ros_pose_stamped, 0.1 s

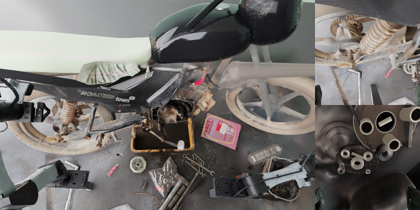R 137 -836 100, -1 6 -100, -50 87 6, 87. L 195 444 706, 48 -1 -88, -1 -100 1, 98. Camera -93 -13 1325, 48 0 -88, 5 -100 2
right_pose: {position: {x: 0.1371, y: -0.8357, z: 0.1004}, orientation: {x: -0.257, y: 0.966, z: 0.029, w: 0.001}}
right_gripper: {position: 0.0867}
left_pose: {position: {x: 0.1955, y: 0.4438, z: 0.7056}, orientation: {x: 0.969, y: -0.003, z: 0.248, w: 0.004}}
left_gripper: {position: 0.0982}

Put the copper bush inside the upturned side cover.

right_pose: {position: {x: 0.1067, y: -0.7867, z: 0.1198}, orientation: {x: -0.372, y: 0.925, z: 0.066, w: 0.036}}
right_gripper: {position: 0.0819}
left_pose: {position: {x: 0.1956, y: 0.4438, z: 0.7057}, orientation: {x: 0.969, y: -0.003, z: 0.249, w: 0.004}}
